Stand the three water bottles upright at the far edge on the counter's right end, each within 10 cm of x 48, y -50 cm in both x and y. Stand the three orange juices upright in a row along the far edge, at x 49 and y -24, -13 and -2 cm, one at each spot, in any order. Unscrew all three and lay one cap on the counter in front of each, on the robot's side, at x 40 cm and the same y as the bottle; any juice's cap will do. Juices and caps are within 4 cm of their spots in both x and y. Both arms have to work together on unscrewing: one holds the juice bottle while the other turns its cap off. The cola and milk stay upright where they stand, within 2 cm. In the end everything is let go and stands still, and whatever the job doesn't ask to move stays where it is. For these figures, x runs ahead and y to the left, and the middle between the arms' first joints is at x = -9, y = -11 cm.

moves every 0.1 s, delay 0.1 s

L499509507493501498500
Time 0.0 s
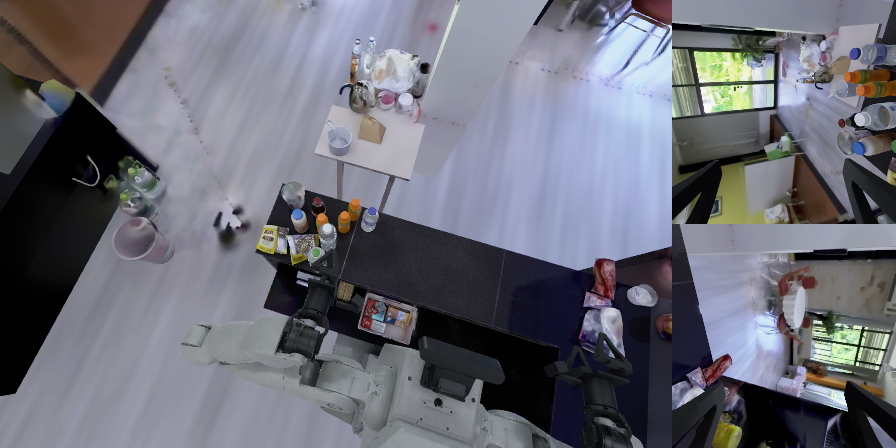C572 R646717240529535589511406533090e697768144 L492716289529535589494593465089e398771242

L497518514486502496500
L496526520482502494500
L495529522482502494500e497509482
L495530522482502494467e496506480
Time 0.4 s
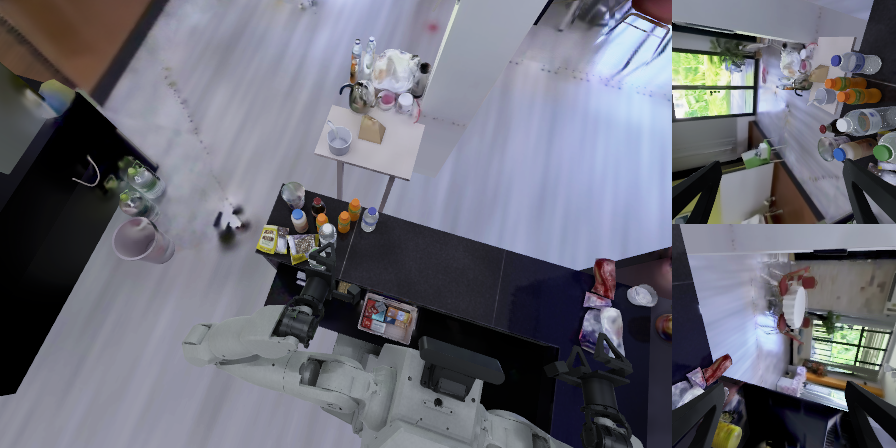C572 R646717240529535589511406533089e697768144 L491723295534549580499586448089e398773240

L494533524480502494467e496504481
L494537526478502493479
L494535524480502494500
L495530521483502495500
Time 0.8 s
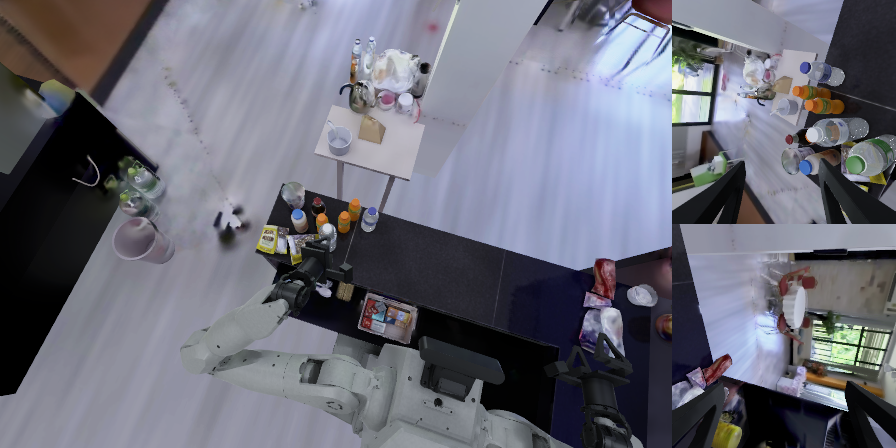C572 R646717240529535589511406533089e697768144 L489735305542565564504569428054e397774235

L495528521483502495500e497495491
L495529522483502494500e496492492
L495533523481503494500
L495534523481503495500
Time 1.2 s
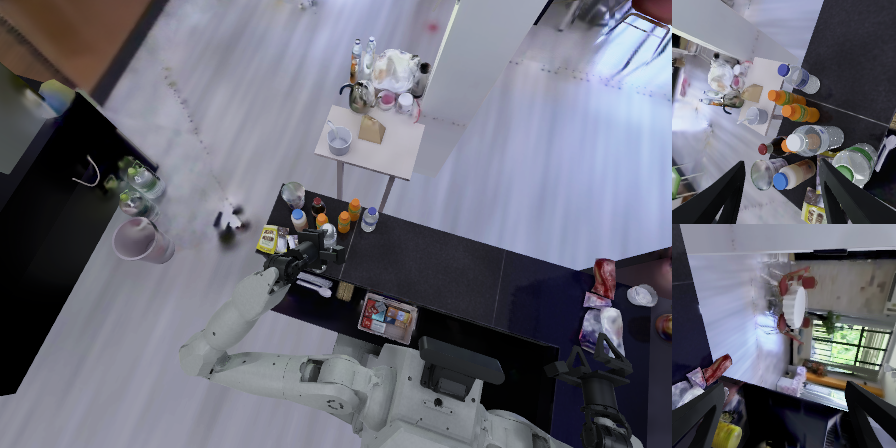C572 R646717240529535589511406533089e697768144 L487745313550573547507551414054e396774234

L496530522482502495500
L496527521483502495500
L496526521484503495500
L497518513490502497500
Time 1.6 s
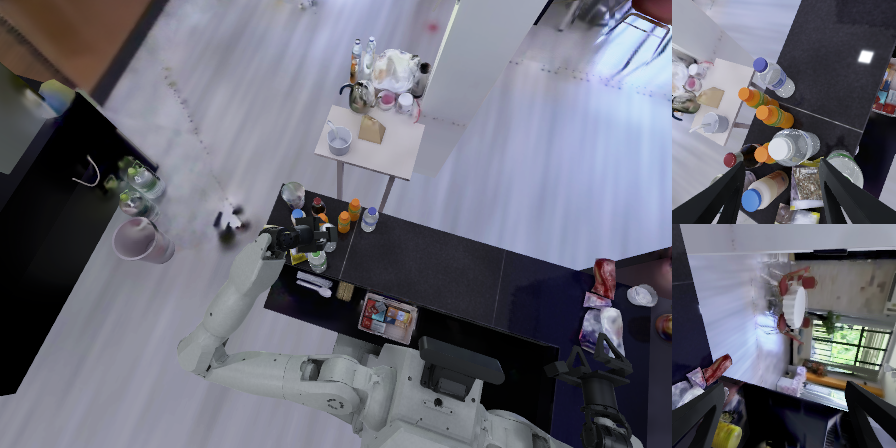C572 R646717240529535589511406533089e697768144 L486756321557577527507528404054e396771235

L498515511491501498500
L499514509491502498500
L499516511491502498500
L499514508492502498500
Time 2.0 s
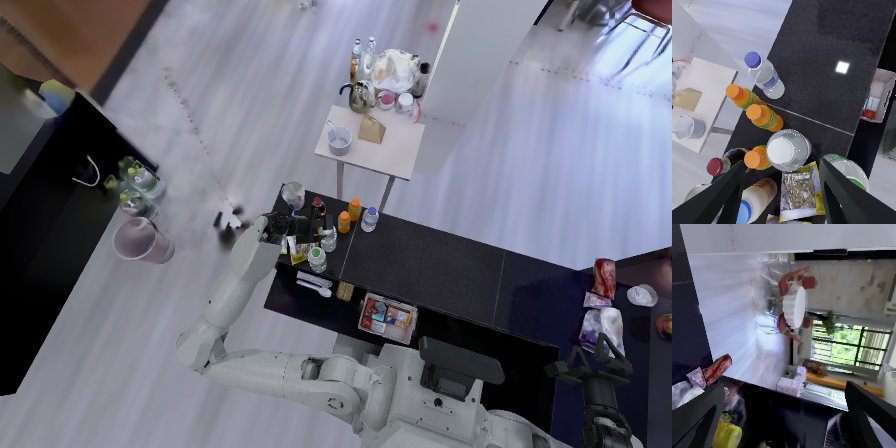C572 R646717240529535589511406533089e697768144 L485761326560578518507517402054e396769238

L499510506493502498500
L500509505493501499500
L500509505494501499500
L500508503494502499500
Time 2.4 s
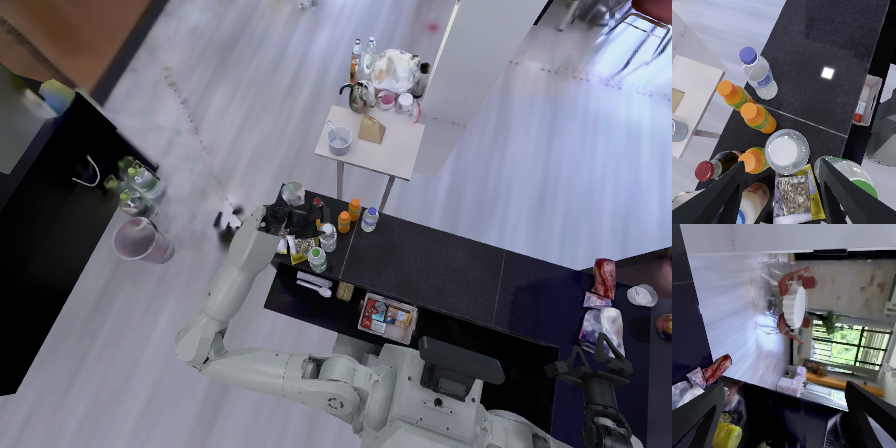C572 R646717240529535589511406533089e697768144 L485764328563577511507509401054e396767240

L499508503494502499500
L499508504494501499500
L500507502496501499500e502501505
L501504500e501503503
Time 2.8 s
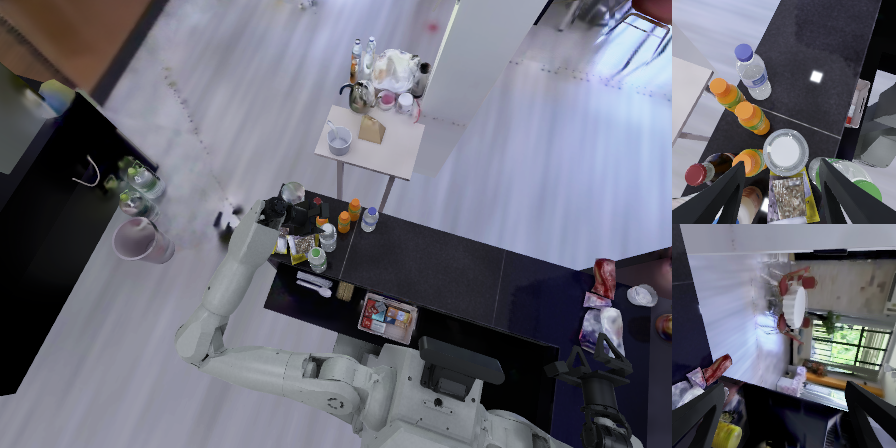C572 R646717240529535589511406533089e697768144 L484767330564576504505501400054e396765242

hold
L500496500
hold
L500502499
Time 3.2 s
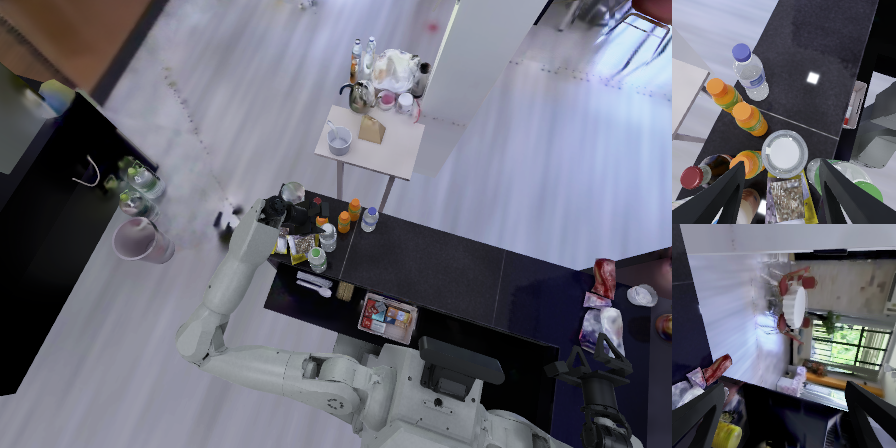C572 R646717240529535589511406533089e697768144 L484766330565576504505501400054e396766242

L500502499
hold
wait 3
L506509500
L512517500
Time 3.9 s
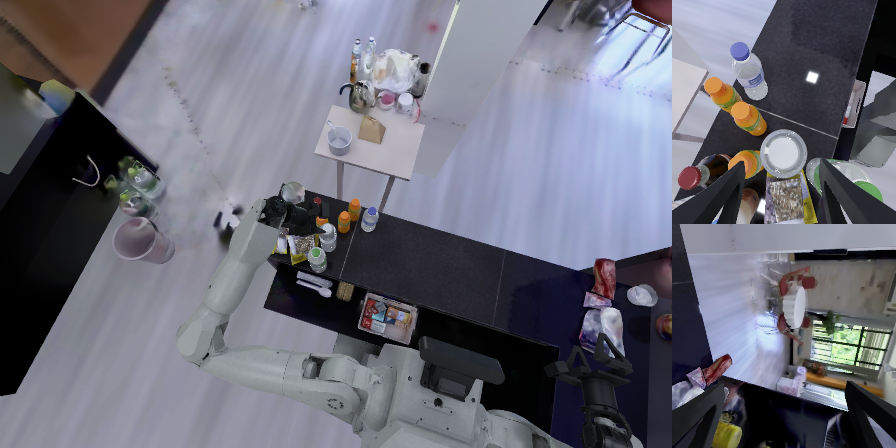C572 R646717240529535589511406533089e697768144 L485767330565576504505501400054e396766242

L513524500
L511524499
L506515500
L503513499
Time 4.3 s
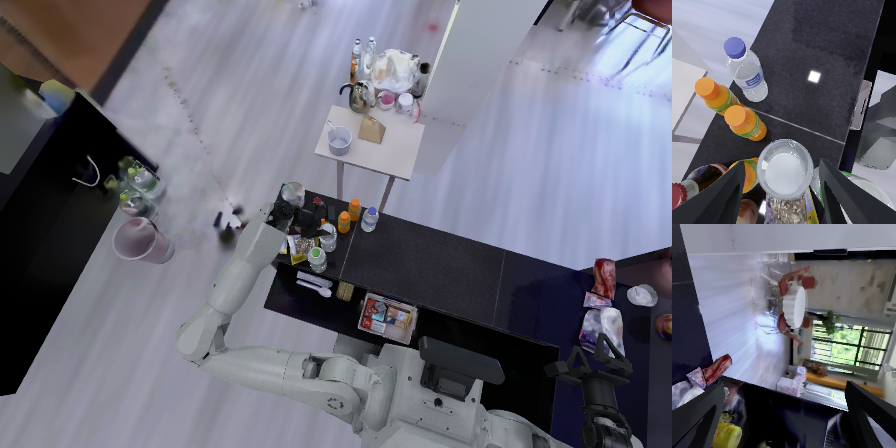C572 R646717240529535589511406533089e697768144 L489776330564577503505501400054e396767242

L501512500
L501509500500500500460
L501506499499500500460e501506499
L500501500500500500460e501506500
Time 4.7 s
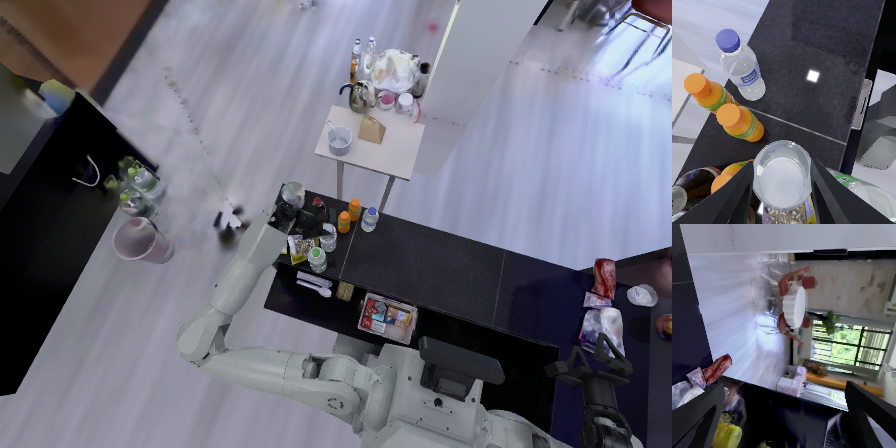C572 R646717240529535589511406533089e697768144 L489779330564576503504501400029e396767241

L500499500500500500471
L500500500500499500471
L500500500500499500471
L500485500
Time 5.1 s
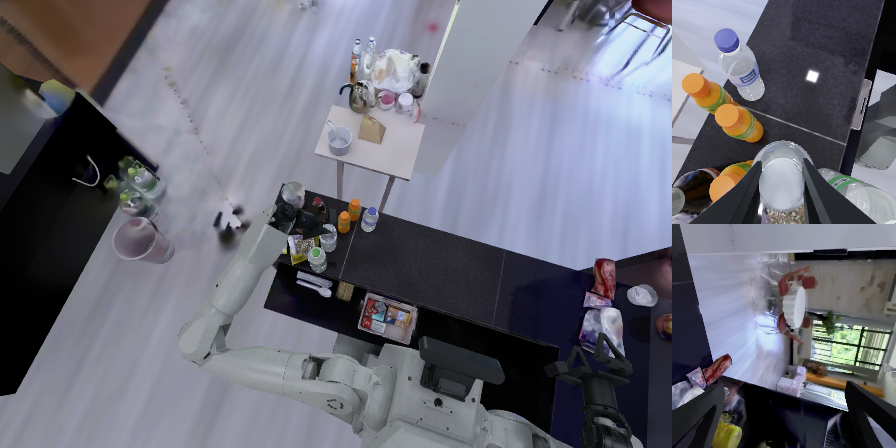C572 R646717240529535589511406533089e697768144 L489779330564576503504501400029e397768242

L500471500
L500475500
L502481502
L502490502
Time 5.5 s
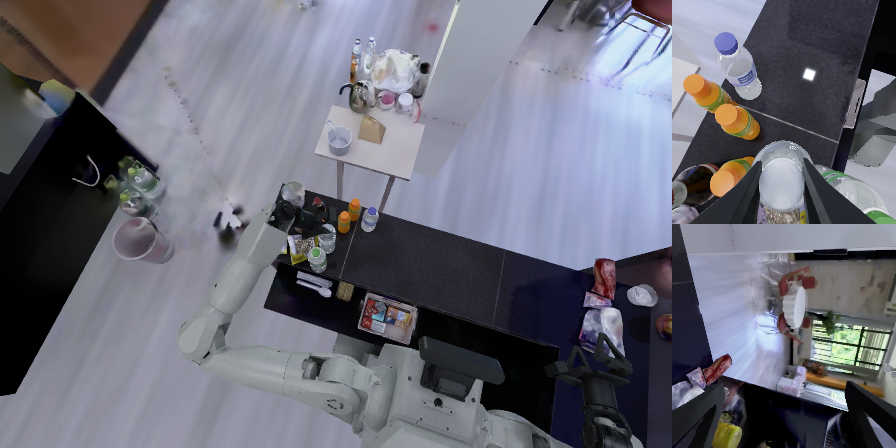C572 R646717240529535589511406533089e697768144 L489774329563577503505499400029e397767242

L502494501
L501493501
L501492501
L501493501
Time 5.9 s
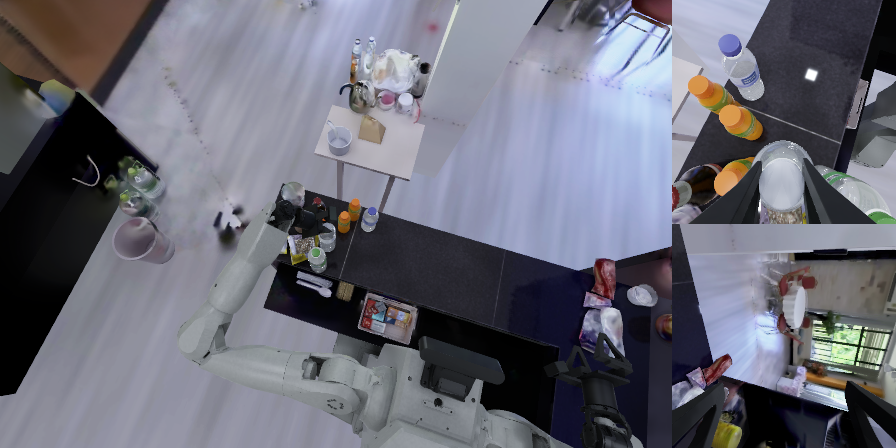C572 R646717240529535589511406533089e697768144 L489774329564577503505500400029e397767243

L501495501
L501497500
hold
hold
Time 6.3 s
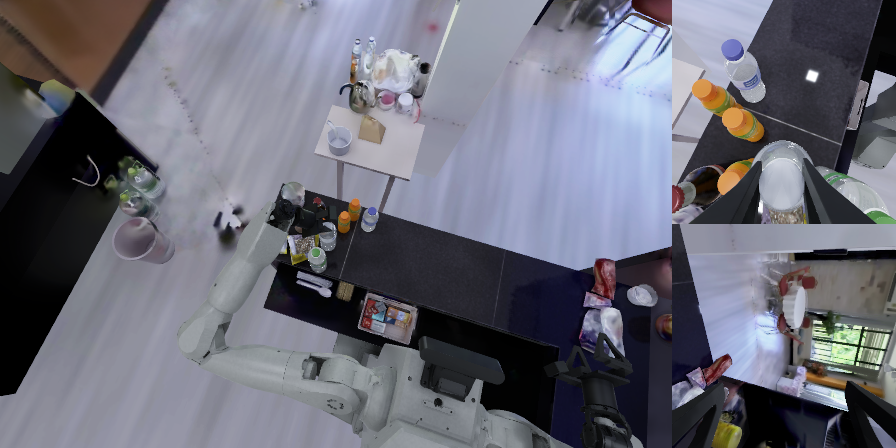C572 R646717240529535589511406533089e697768144 L489773330564577503505500400029e397766243

hold
L512500496
L524500493
L533500489
L536500488500502500490
L536500489
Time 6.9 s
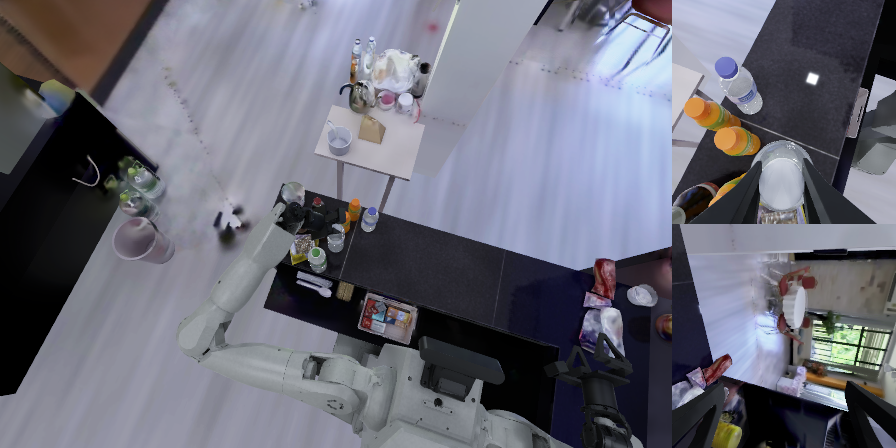C572 R646717240529535589511406533089e697768144 L500773326565576503505500400029e397763246

L536500492
L536500492
L537500492
L536501492501501500490
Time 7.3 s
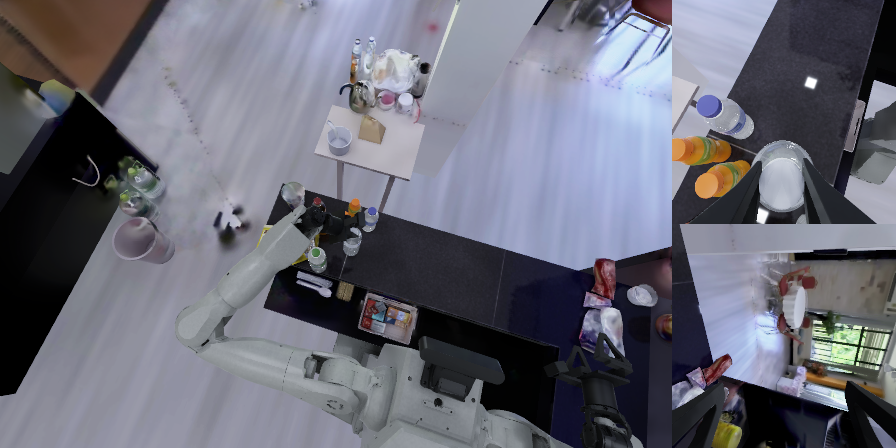C572 R646717240529535589511406533089e697768144 L515773324565576503505500400029e399755253

L536501492
L536502492
L536502492500503501490
L536504492500503501490
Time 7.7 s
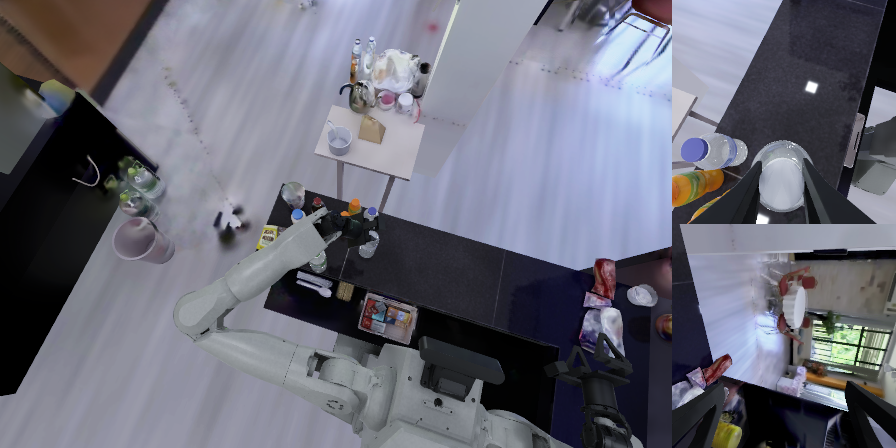C572 R646717240529535589511406533089e697768144 L529772320566575504504501400029e402743261

L536505492
L537505492
L537504492501502500490
L537504492
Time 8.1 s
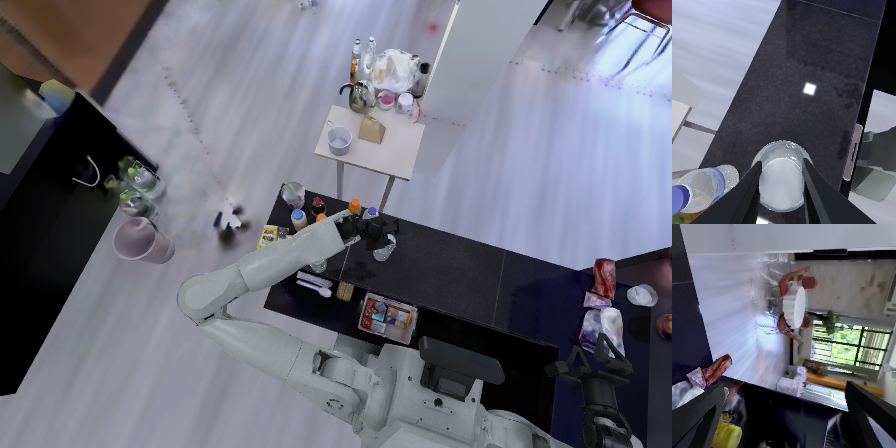C572 R646717240529535589511406533089e697768144 L544772318566575503503501400029e409730271

L536504493e527462524
L537504493e530459523
L538501493501502500490
L540497494503503499490
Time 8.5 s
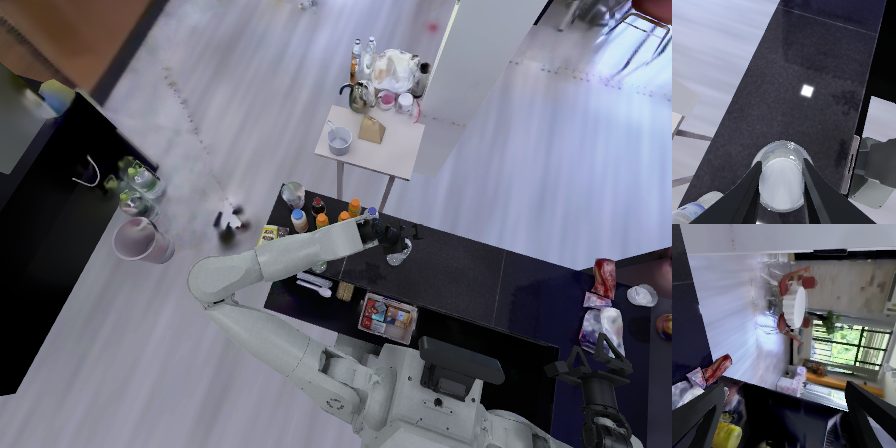C572 R646717240529535589511406533089e697768144 L558773314566575502503501400029e419717280

L539501495502502499490
L536506495e537469520
L536506495e539467518
L538502495
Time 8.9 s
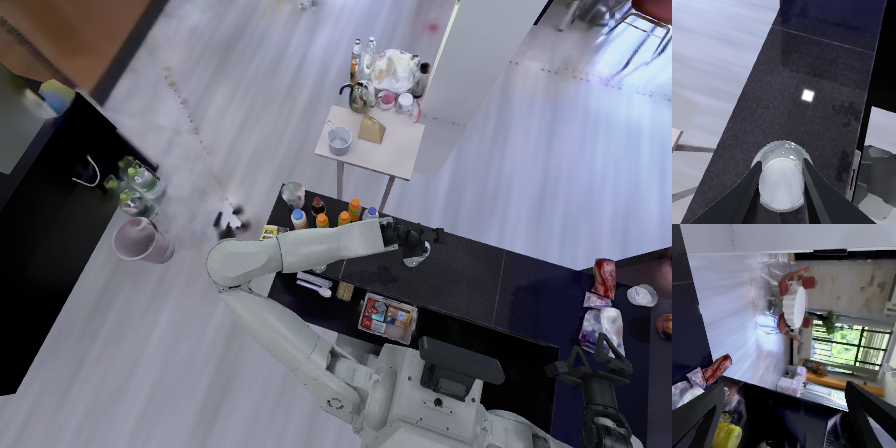C572 R646717240529535589511406533089e697768144 L572774311566575501502500400029e433707288

L540497496503502499490
L539499496502502499490
L536504496e543475512
L536505496e546472509
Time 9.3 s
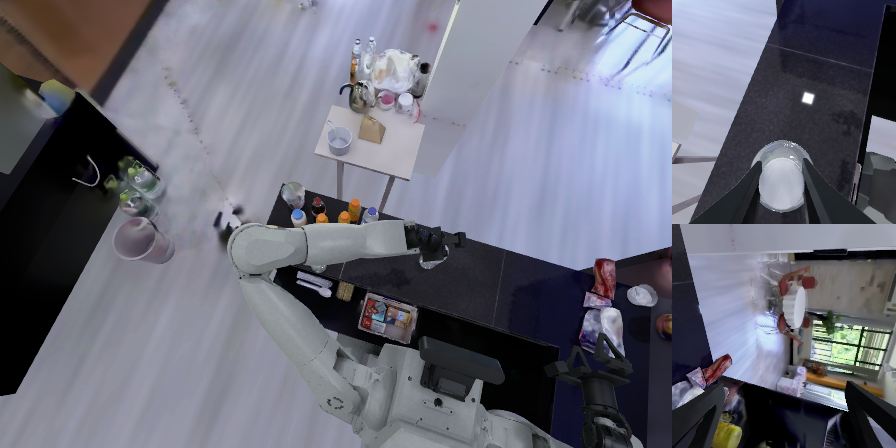C572 R646717240529535589511406533089e697768144 L587773309566575501500501400029e449697294

L539501496e547473508
L541497496503502499490
L540497497502502499490
L537501498e543484504
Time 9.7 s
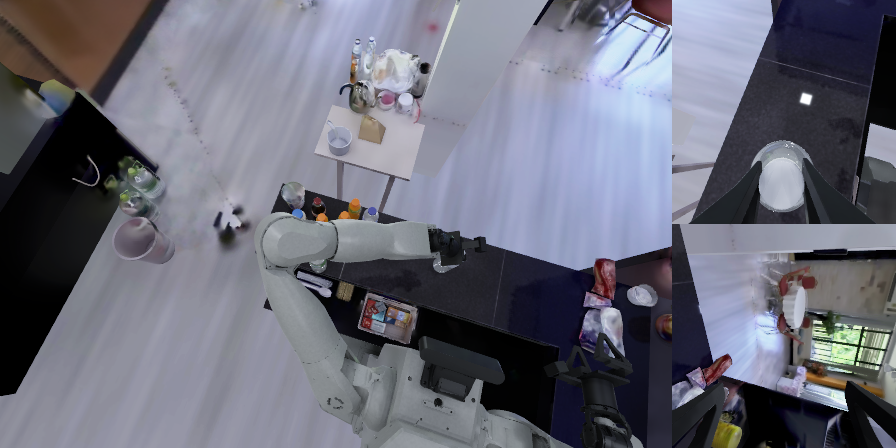C572 R646717240529535589511406533089e697768144 L602772305566575500498502400029e466689297

L536504498e545482501
L538502497
L540497497503502498490
L540496497502501498490e541489499
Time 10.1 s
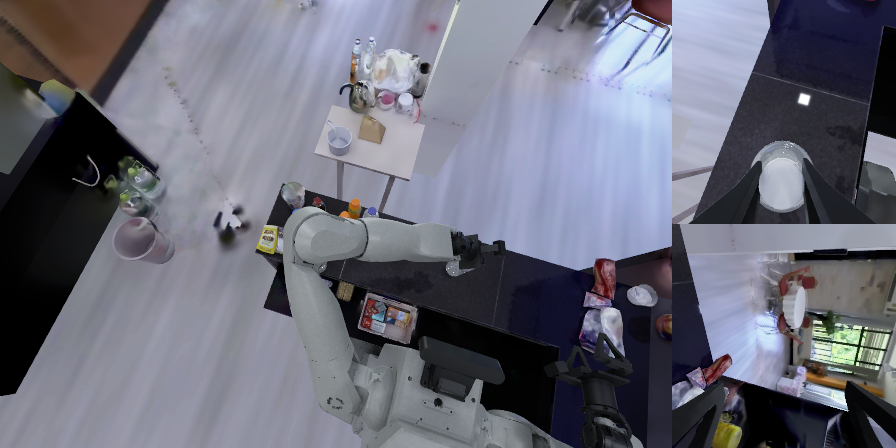C572 R646717240529535589511406533089e697768144 L616773302566575500497502400029e483684298

L537501499e542489497
L537502498502501500490
L539498497
L539497498
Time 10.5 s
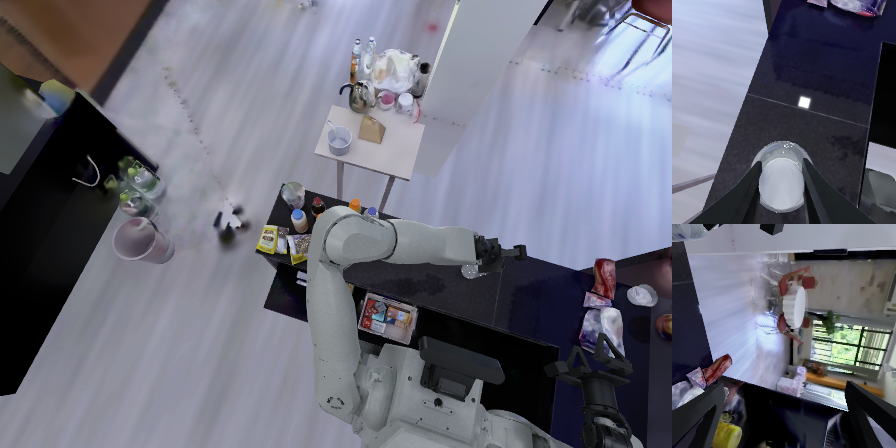C572 R646717240529535589511406533089e697768144 L630773300565576499496502400029e498681297

L538500500e538499496
L537502499e539499495
L539500498
L539498497501501499490
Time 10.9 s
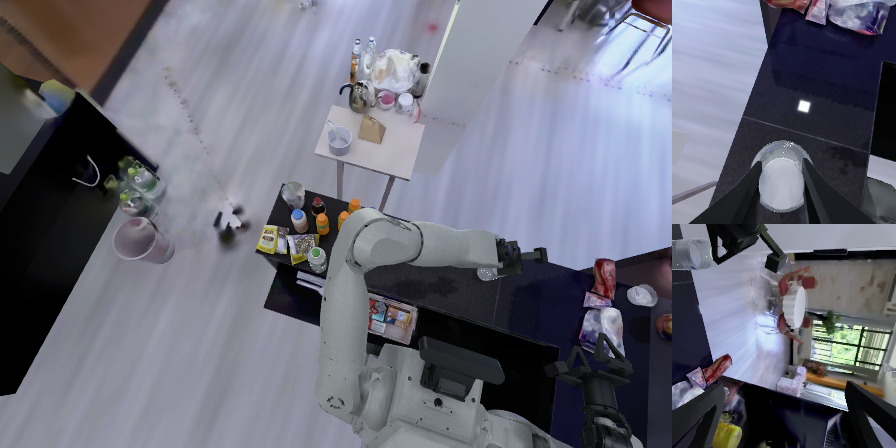C572 R646717240529535589511406533089e697768144 L644773297565576499496502400029e512681296

L539499499
L537501500
L537501499501501499490
L538500498
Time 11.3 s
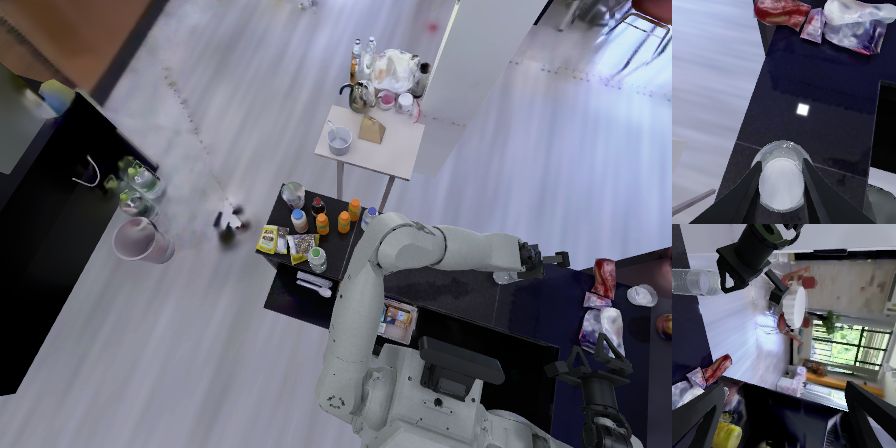C572 R646717240529535589511406533089e697768144 L659773295565576499495503400029e525684294

L539499499
L539499499
L538500499
L538500499
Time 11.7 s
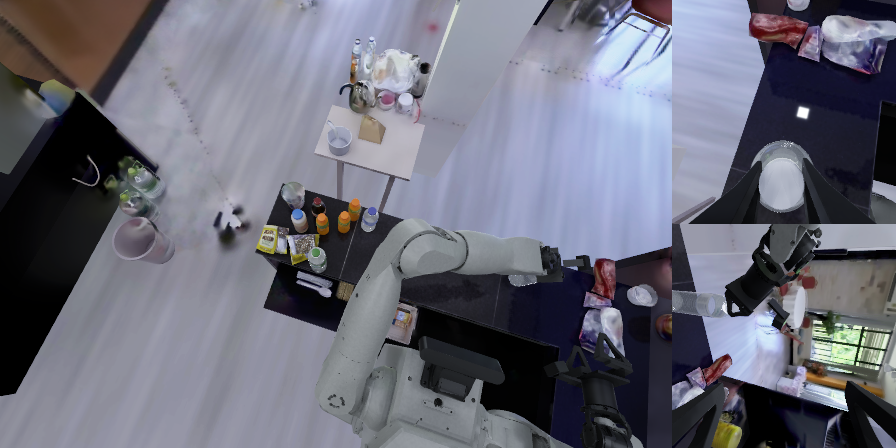C572 R646717240529535589511406533089e697768144 L673773292565576499495503400029e538689293

L538499499501501499490e528522500
L536499499e525524501
L532501500
L519502505
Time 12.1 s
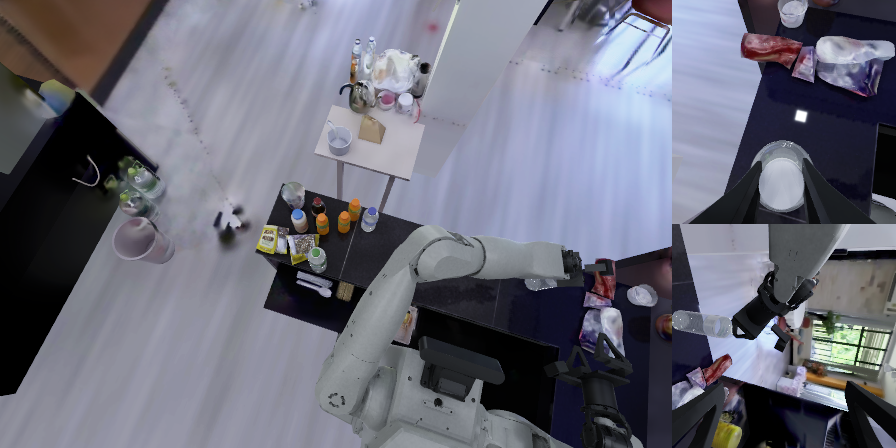C572 R646717240529535589511406533089e697768144 L687773288566575497493502400029e548695291

L515504505
L514504506
L514504507
L509507507
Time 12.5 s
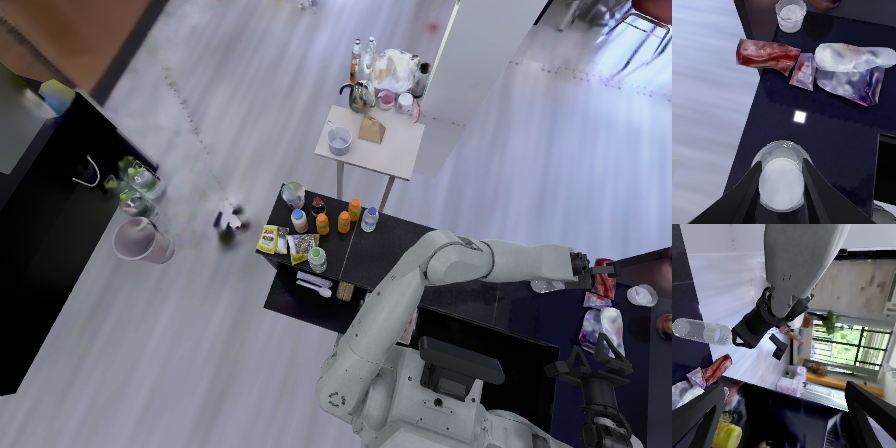C572 R646717240529535589511406533089e697768144 L692775287565576497493502400029e553698289

L504508508
L502507509
L502505510
L503504509
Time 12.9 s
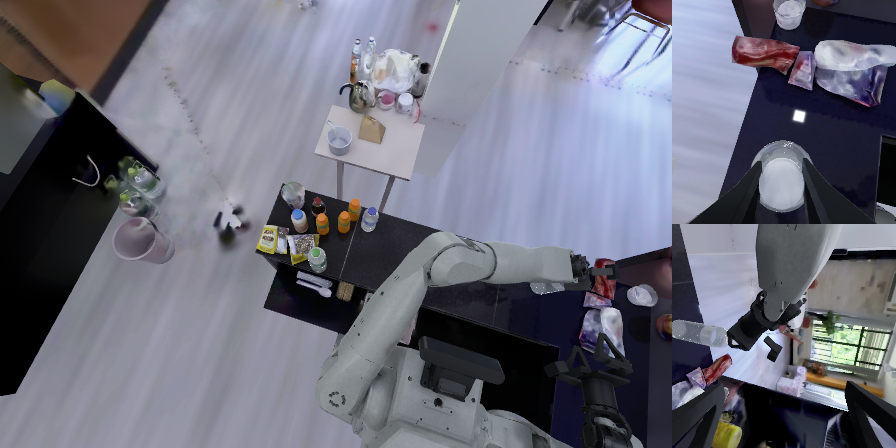C572 R646717240529535589511406533089e697768144 L693779287565576496493501400029e555701289

L502505509
L501507509
L500506509501499499540
L499505509501499500540
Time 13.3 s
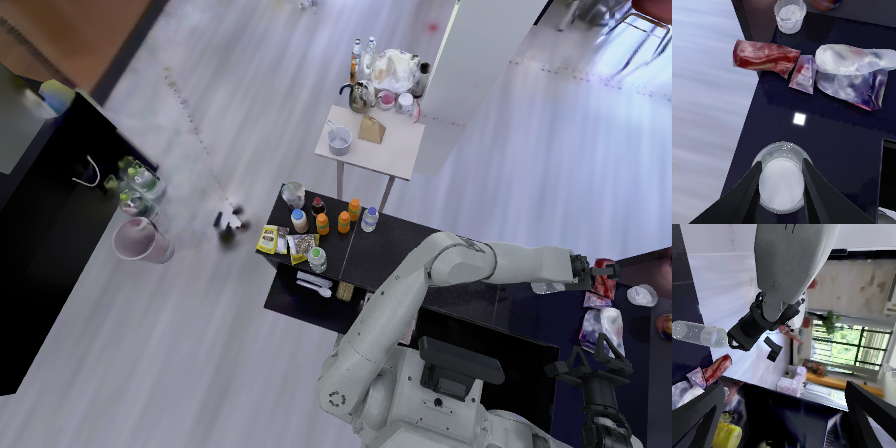C572 R646717240529535589511406533089e697768144 L694778287567574496493501400033e556701289

L498505509502499500536
L496508508501500501516
L496508508
L496508508
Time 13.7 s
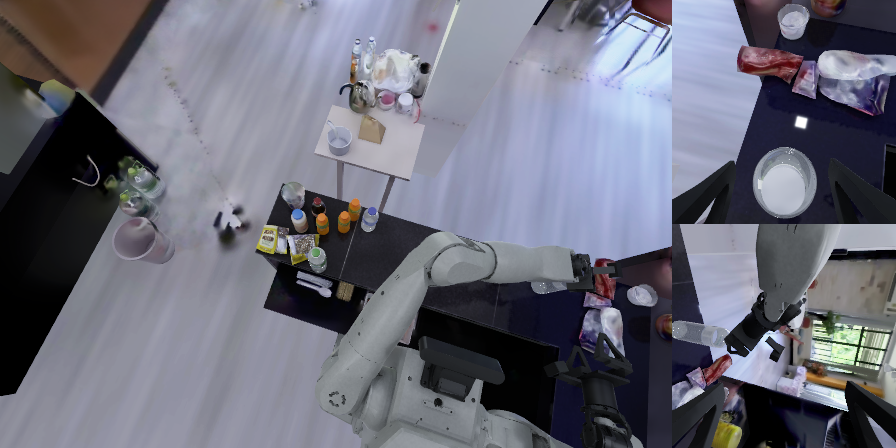C572 R646717240529535589511406533089e697768144 L695777288568574497493503400068e556701290

L496506505
L497505504
L498503503
hold
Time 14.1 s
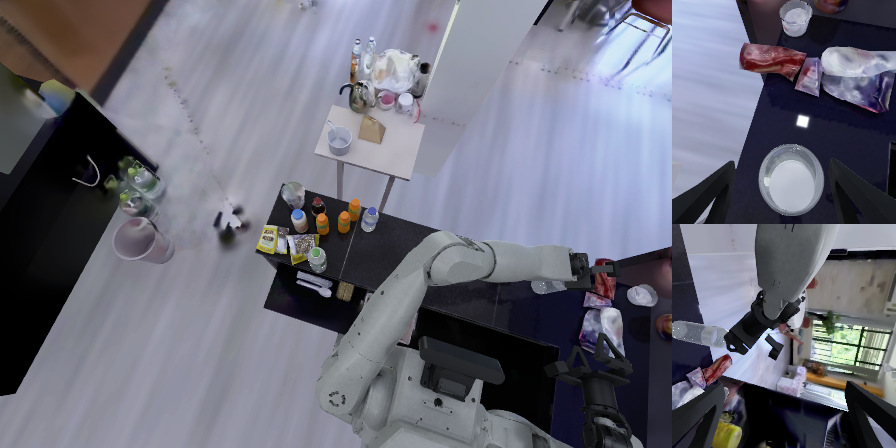C572 R646717240529535589511406533089e697768144 L694779290567574498494503400068e555702290

hold
hold
L500488500
L500476500
L489472505
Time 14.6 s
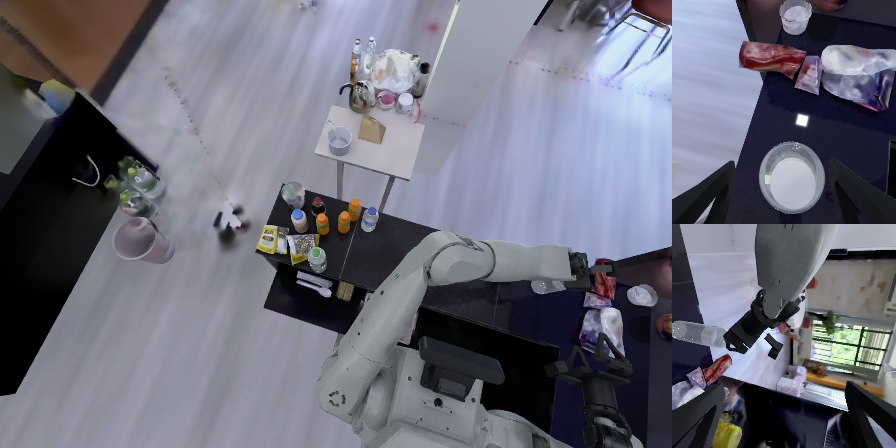C572 R646717240529535589511406533089e697768144 L694778289566575497493502400068e553700290

L480470509
L470480514
L465491517
L464498516
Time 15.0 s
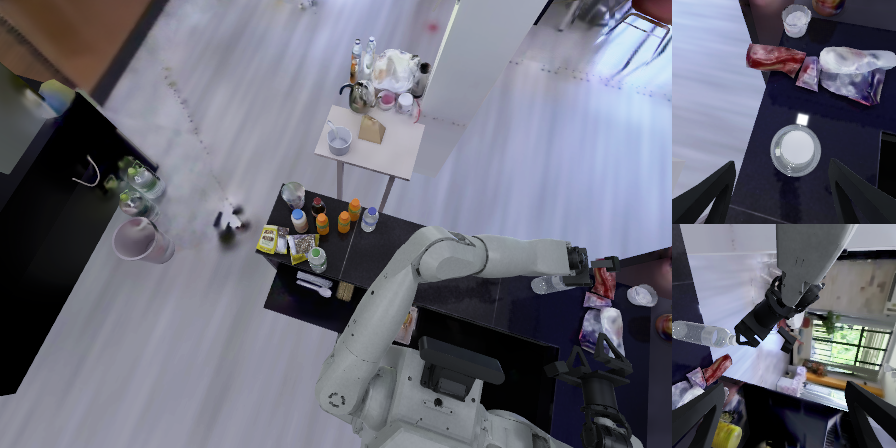C572 R646717240529535589511406533089e697768144 L684769293567574497493503400068e545694292

L464500515
L465500514501499500500
L465498513
L465497513500499499487
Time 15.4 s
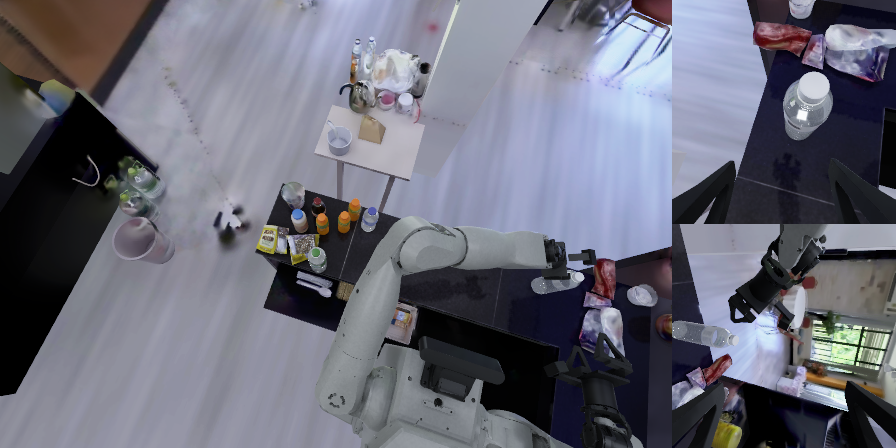C572 R646717240529535589511406533089e697768144 L670771297566575497493502400068e533691296

L465498514500498499487
L464499516500498500493e471484499
L465499515e473482496
L466496513
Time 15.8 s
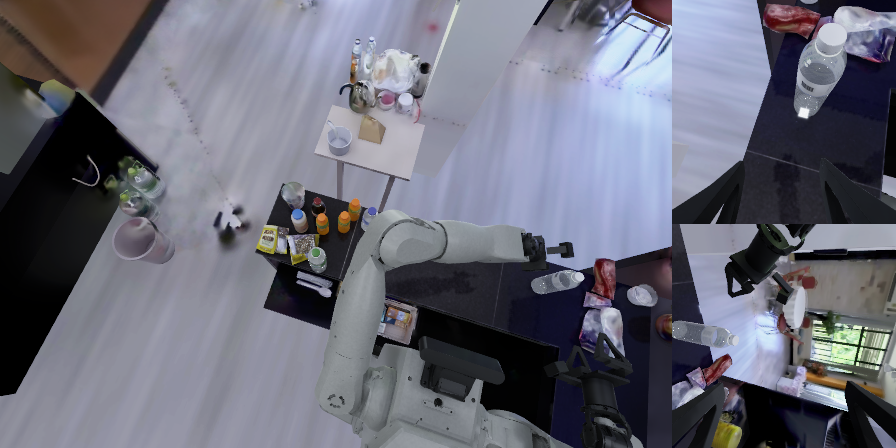C572 R646717240529535589511406533089e697768144 L656774304566576499496503400055e521687298

L468495510
L466498513
L464500515500498500500e472488496
L464499513e473487494
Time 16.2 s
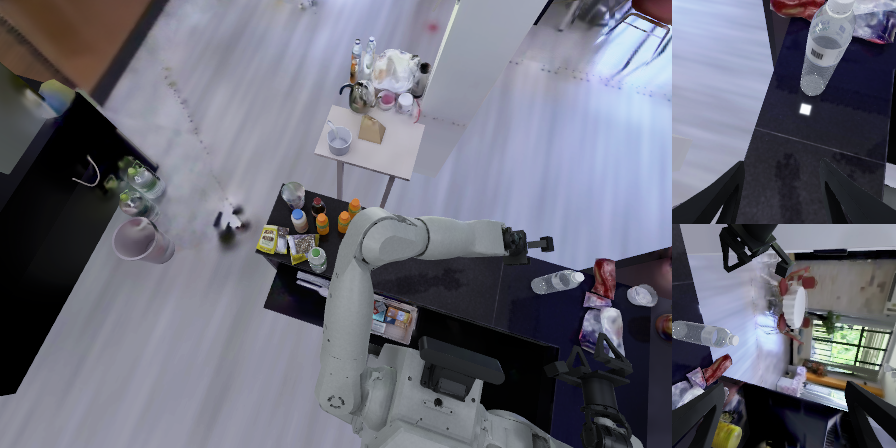C572 R646717240529535589511406533089e697768144 L643774308566575499496502400055e511683298

L466496512
L468495511
L466497513500499499500
L464500514
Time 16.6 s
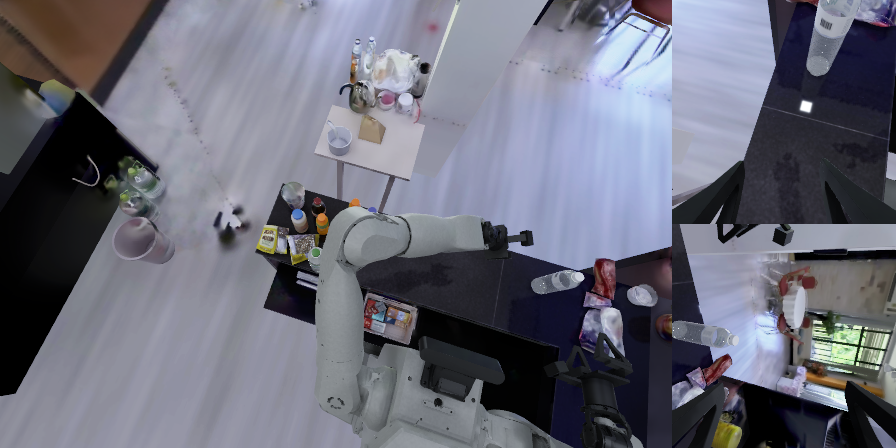C572 R646717240529535589511406533089e697768144 L629775313566575499497502400055e500680297

L466499512500499500500e473492494
L467498512e474491492
L467497513
L467496512500499499500
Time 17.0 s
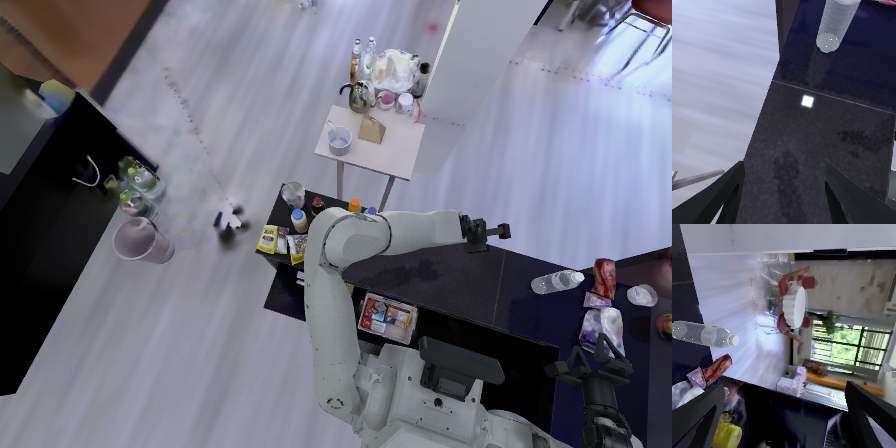C572 R646717240529535589511406533089e697768144 L615776318565576500497502400055e489679296

L466497513
L465499513
L466498512
L467498512500499499500
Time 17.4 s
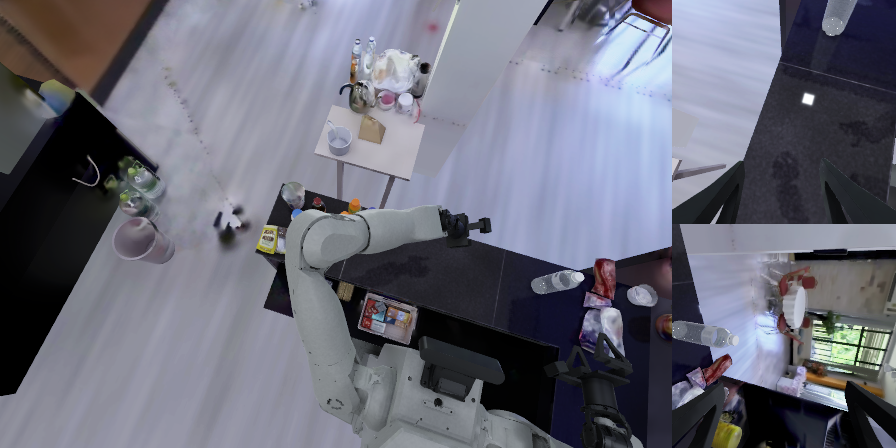C572 R646717240529535589511406533089e697768144 L601777323565576500498501400055e477680294

L467498513
L467498513501498499500
L466498513
L467497512
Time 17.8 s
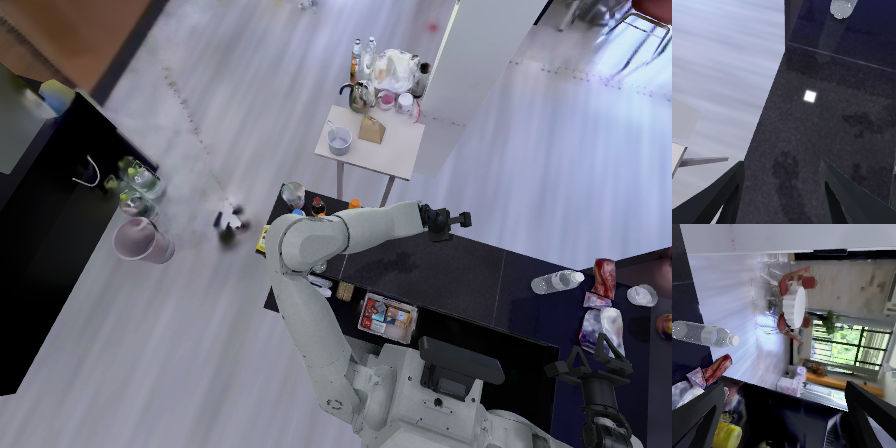C572 R646717240529535589511406533089e697768144 L588778328565576501500501400055e466681292

L467497513
L467498513500499499500
L467498513
L467497513
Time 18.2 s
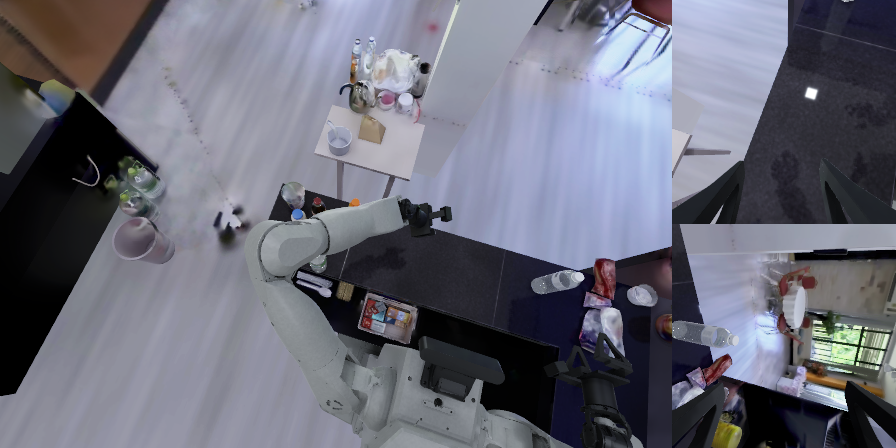C572 R646717240529535589511406533089e697768144 L574780333565576501501501400055e455684288

L467497513500499500500e468513491
L467497513e467515491
L466499513
L466499515
